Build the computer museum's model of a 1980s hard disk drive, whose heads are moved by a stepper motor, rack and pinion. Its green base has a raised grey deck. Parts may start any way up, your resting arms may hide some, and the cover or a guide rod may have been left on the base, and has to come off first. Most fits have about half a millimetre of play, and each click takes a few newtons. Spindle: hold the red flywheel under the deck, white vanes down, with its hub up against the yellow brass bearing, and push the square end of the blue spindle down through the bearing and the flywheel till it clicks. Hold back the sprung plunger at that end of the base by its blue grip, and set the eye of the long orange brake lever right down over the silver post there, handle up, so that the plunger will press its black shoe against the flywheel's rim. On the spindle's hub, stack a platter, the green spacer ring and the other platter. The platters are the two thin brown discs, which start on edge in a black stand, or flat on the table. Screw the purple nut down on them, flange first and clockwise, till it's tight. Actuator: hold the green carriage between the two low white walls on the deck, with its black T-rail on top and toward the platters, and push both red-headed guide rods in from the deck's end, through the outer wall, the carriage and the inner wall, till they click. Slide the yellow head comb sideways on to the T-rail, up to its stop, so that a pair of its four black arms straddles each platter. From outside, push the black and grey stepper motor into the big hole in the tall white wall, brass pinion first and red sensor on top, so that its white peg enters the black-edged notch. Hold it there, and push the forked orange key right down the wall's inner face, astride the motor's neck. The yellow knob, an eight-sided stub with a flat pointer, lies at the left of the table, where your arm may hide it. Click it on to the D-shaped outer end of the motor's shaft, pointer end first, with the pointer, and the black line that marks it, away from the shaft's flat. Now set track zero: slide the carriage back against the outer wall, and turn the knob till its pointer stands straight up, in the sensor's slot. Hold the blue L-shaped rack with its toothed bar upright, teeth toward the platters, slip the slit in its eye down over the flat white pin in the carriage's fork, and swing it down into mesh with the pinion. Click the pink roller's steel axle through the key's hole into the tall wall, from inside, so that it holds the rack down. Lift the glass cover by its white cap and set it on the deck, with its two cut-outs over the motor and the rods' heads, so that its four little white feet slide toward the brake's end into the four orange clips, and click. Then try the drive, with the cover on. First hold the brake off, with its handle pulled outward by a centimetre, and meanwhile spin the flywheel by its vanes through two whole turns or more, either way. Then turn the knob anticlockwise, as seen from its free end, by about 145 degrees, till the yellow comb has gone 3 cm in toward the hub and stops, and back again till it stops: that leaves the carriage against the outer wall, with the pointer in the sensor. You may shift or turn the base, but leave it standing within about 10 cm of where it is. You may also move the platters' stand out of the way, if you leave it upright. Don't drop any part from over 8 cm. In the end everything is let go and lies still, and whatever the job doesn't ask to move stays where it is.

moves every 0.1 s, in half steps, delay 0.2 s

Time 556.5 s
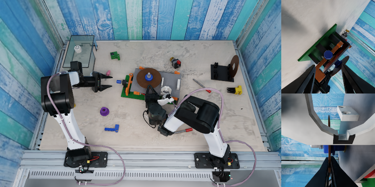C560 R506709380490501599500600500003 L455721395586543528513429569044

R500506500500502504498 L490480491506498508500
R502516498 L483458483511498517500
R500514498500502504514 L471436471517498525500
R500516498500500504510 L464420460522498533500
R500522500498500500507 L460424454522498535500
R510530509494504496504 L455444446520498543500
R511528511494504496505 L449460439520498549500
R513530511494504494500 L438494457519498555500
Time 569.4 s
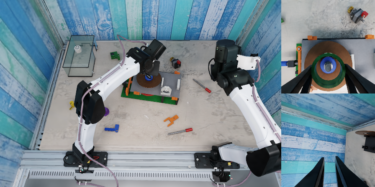C560 R593649386558526577511591460018 L506694394511586550598499482051

L508498498508498496490
L506500496508498496490
L502500494506498498490
L500496492506498498490
L502488492506498498490
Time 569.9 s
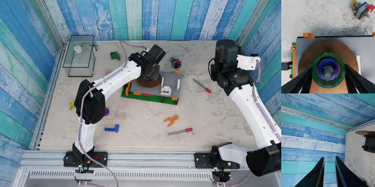C560 R593649386558526577511591460018 L506702394510586549598499482051

L499490490
L497490488504498500490
L497488488
L497488486
L497488486
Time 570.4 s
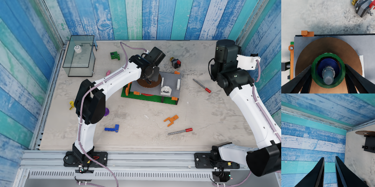C560 R593649386558526577511591460018 L506704394510586549598499482051

L497488486
L497488488
L497488486
L497488488
L497490490
L496490492
L496490494
